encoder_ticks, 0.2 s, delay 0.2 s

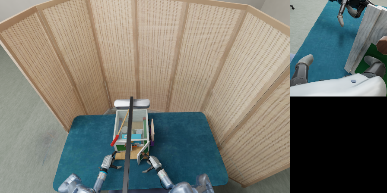R joints 21 -106 6 -89 -84 63 5, 286 -31 103, -7 88 -47, 98 15 13, 96, tips 8 75 138, 1 158 143, -13 85 74, -31 81 76, -47 82 64. L joints -29 -107 14 -75 67 94 -14, 325 156 90, 28 -82 -49, 95 17 26, 95, tips -13 67 136, -3 151 148, 13 71 73, 29 75 69, 47 77 66. Camera -111 -37 1283, 69 -1 -73, 0 -100 1
2282,845,2111,1035,1097,2763,2101,96,8,75,138,1,158,143,-13,85,74,-31,81,76,-47,82,64,1716,830,2210,1193,2806,3113,1889,95,-13,67,136,-3,151,148,13,71,73,29,75,69,47,77,66

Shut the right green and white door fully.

2368,744,2193,1150,1141,2725,2110,100,8,75,138,1,157,143,-13,85,74,-31,81,76,-47,82,64,1716,830,2210,1193,2807,3113,1888,100,-13,67,136,-3,151,148,13,71,73,29,75,69,47,77,66
